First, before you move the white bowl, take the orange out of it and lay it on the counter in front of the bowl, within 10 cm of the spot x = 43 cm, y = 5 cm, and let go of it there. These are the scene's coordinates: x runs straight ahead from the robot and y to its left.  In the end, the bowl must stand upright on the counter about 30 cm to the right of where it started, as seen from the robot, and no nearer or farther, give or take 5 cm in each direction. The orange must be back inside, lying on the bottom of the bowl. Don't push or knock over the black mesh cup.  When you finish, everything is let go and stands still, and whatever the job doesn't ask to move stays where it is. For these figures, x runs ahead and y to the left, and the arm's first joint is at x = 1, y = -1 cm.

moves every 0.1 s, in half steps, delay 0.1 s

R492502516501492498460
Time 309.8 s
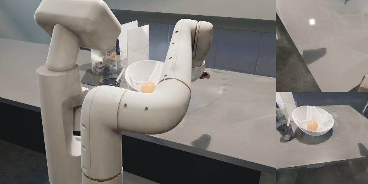C524 R548619504506593535426528439181e489584410

R486506533499482496460
R477510555498472493460
R473512567498466493466
R479508550499476496478
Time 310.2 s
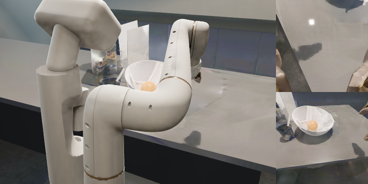C524 R544620513504594535439530427123e491585413

R481508549499478496491
R475508559501470492500
R479508550500476494500
R479510548499476496500
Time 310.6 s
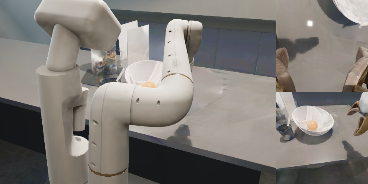C524 R539622522501594535453532418114e495585419

R475510559500470494500
R479510550499478496500
R481508550500476494500
R477508560499470491500
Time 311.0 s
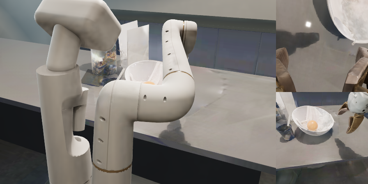C524 R536623531500594535470534411114e499586425

R477510549499478496500
R477512549499476496500
R476510557498468493500
R477510549498476495500
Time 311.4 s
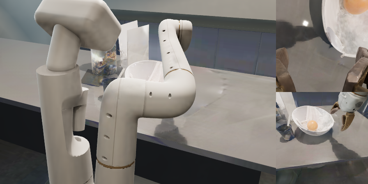C524 R532625542497594534490534406114e501587432

R476512551499478496500e506498544
R475510559500470494500e505500553
R472506550499476496500
R472508550499476496500
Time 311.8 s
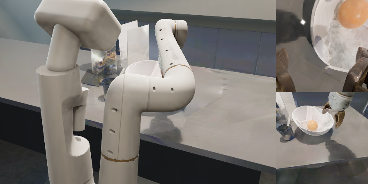C524 R527627552495594533507534406114e504587442

R476510557499470491500
R479512548498476495500
R477512549498476495500
R476510557498472493500
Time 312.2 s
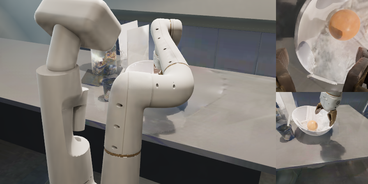C524 R524628561494595532526532409114e505589451

R477512549499478496500
R481512542499480496500
R485506537499480496500e493500540
R483508537499482497500e490500541
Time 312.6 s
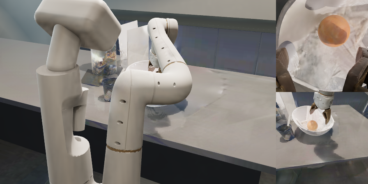C524 R520629570492595530541530414114e506590459

R480506533499486497500
R485504525499490497500
R492504518499492497500
R495504515501492498500
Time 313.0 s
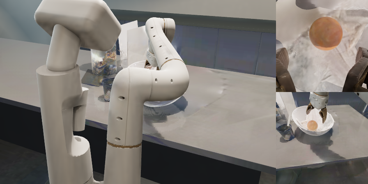C524 R518630575492595529548529417114e505591465

R495504513501492498500
R496502511501494498500
R495502513501494498500e489494513
R495502513e487494514
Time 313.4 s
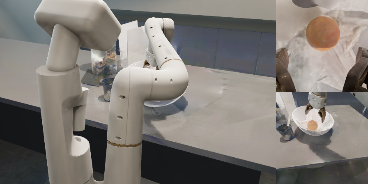C524 R518631577492595529552529420114e505591467

R490500511498494499500
R489500509
R496502505
hold
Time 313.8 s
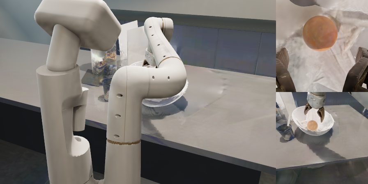C524 R516631579491596528554528421114e504591469

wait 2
R500506500499494497500
R499512497496488494500
R499528497490480492500
R496540499488474492500
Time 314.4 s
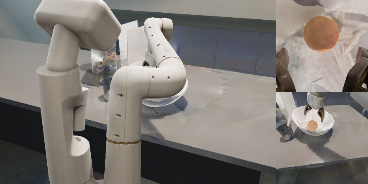C524 R516633578492597524562524425114e504591471

R496550505491484495500
R496548507495494496500
R498542506e490494503
R501530503498498499500e489492501
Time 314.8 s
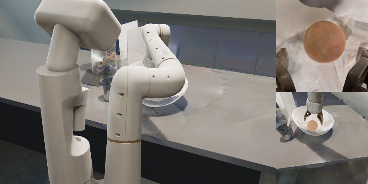C524 R516643579493598519568519429114e503592473

R497520503
R494516504
R497516503
R499514502
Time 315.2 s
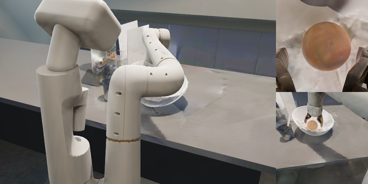C524 R515646580493598519569518430114e503591474

R499514502
R502514501
R502512501
R502512501
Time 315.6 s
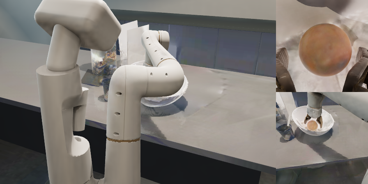C524 R515648581493598519569519430114e502591474

R502508501500500500460e492494499
R503504499500500500460e492494499
R498498499501500498460
R501504496499500497460
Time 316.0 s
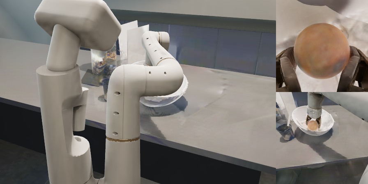C524 R515649581493598520569519430081e502591474

R501504496498500499460
R503504497500500500460
R503502497500500500460
R503502497
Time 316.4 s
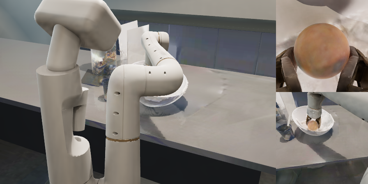C524 R515649581493598520569519430079e502591473

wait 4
R495474490
R491446482499498497490
R484410473
R472386471507496498490
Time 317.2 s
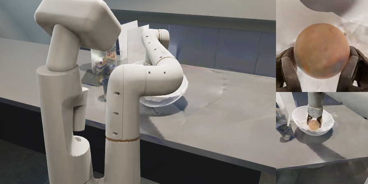C524 R514642576494599516570515430079e501589470

R470394447508494496490
R466410427506492494490
R470440422506492494490
R472464429508492494490
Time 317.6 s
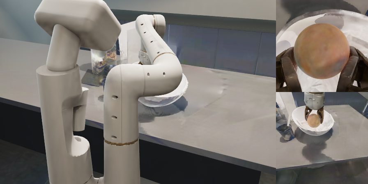C524 R509627562497599517573513433079e499586460

R477478431506494494490
R486478455506496496490
R483482456505496498490
R479490444504494495490
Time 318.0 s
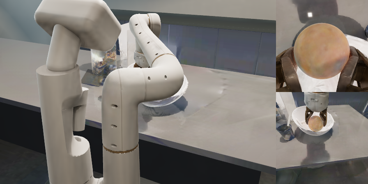C524 R506626551500599517576511436079e499584446

R479486431506494496490
R487484453508496496490
R486504461505496498490
R481528457505494498490
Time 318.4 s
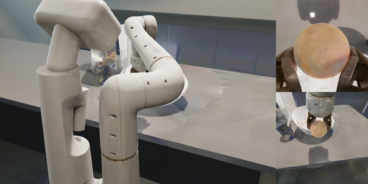C524 R503627540503598518579509439079e498584434

R482536449504494495490
R488544468506496496490
R492554491505498498490
R494560498
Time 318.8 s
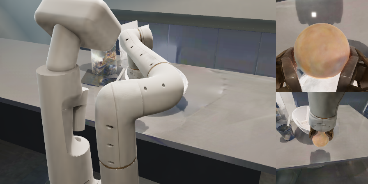C524 R501639533505598519580507441079e496584425

R495538502
R496530505
R495532509504498501490
R494532506
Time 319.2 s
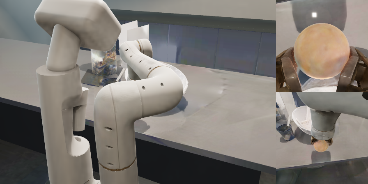C524 R502649533506598519581507441079e496584424

R493526508
R493514508
R495508509
R496508511
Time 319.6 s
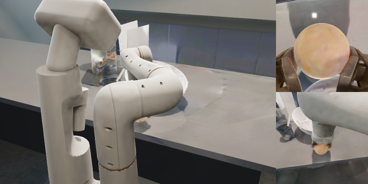C524 R502654533506598519581507442079e495584424

R496508511
R496506511
R496504511
R496502511
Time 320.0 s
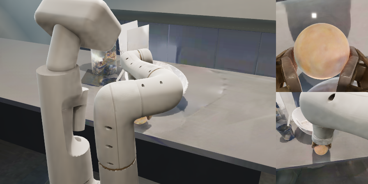C524 R502656534505598519581507442079e495584424

R496504511
R496506511
R497506509
R495506509
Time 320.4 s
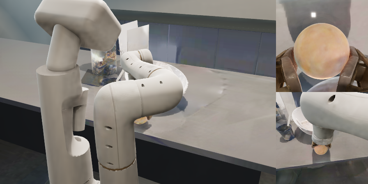C524 R502656534505598520581508441079e495584424

R495504509
R496504507
R496504507
R495504509
R495504509
R496504507
R496504507
R496504507
R496504507
R496504507
R496504507
R496502507500498500524
R496502507500498500524
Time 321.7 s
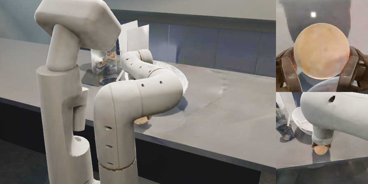C524 R502657534505598520581508441081e495584424

R496502507502498501520
R493494508
R494496504
R497496503
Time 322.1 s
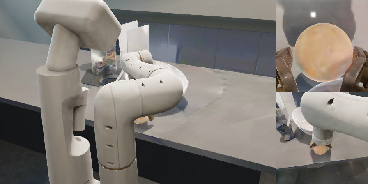C524 R502658535505598520581508442101e496584425

R497496503
R499496502
hold
hold
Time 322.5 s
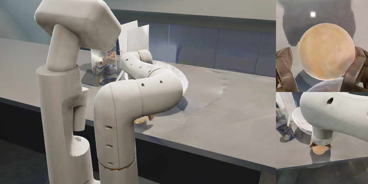C524 R501657535505598520581508442101e495584424

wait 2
R499476496
R498450489502500505500
R498422482506500508500
R503406478507500511500
R528410493511498517460
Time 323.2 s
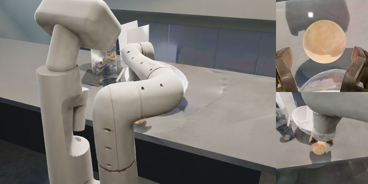C524 R501643532500597523581514444101e495584422

R554424510514498522460
R568462523510500520468
R567494532507500517487
R562510534506500515500
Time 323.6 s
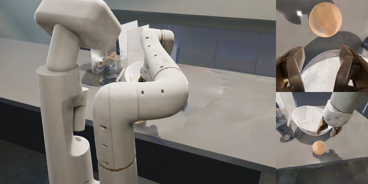C524 R512633536486594532580530448057e496584423

R565510533506500515500
R567510534507500517500
R566512535505500516500
R566514535506500515500
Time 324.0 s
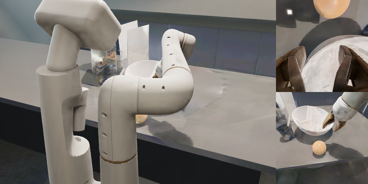C524 R524633543475589537577542451056e499584432

R566516535506500515500
R567516532505500516500
R567516534505500516500
R571518535505500516500
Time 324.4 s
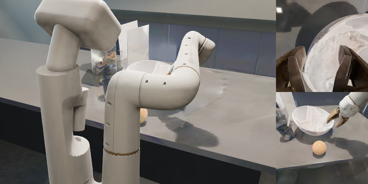C524 R536633550464583542573553456056e504587445

R569518532504500514500
R568520530504500514500
R560520527504500514500
R554522523502502511500
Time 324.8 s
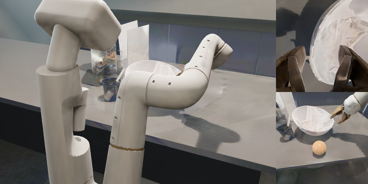C524 R548633557456577546568562460056e511593457

R544518519501500509500
R530514510500500506500e535534522
R525514508500500506500e530530517
R523510506500500506500
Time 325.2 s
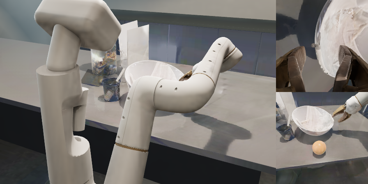C524 R554635560452574547565566462056e517599464

R523510506501502504500
R519510507501502504500
R516506503
R514508503499500502500
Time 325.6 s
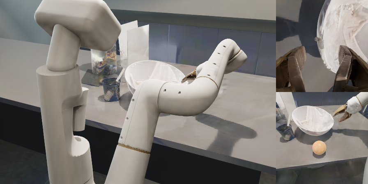C524 R557635562450572548563568463056e521603467

R512506502501500504500
R512506502
R512508502
R508506501
